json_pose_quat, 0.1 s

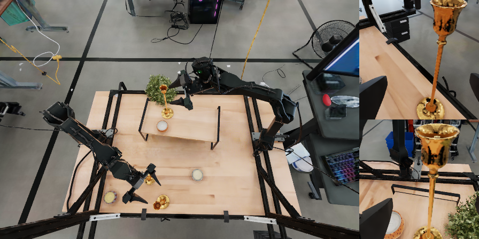R 142 52 330, -10 91 -40, 99 11 0, 79. L -258 126 184, -55 -73 -40, -80 60 1, 80. Camera -252 7 928, 42 1 -91, 2 -100 0
{"right": {"position": [0.142, 0.052, 0.330], "rotation": [0.406, -0.560, -0.623, -0.365], "gripper": 0.079}, "left": {"position": [-0.258, 0.126, 0.184], "rotation": [0.492, 0.380, -0.745, 0.241], "gripper": 0.080}}

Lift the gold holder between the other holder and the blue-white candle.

{"right": {"gripper": 0.080}, "left": {"position": [-0.274, 0.127, 0.175], "rotation": [0.486, 0.364, -0.760, 0.231]}}
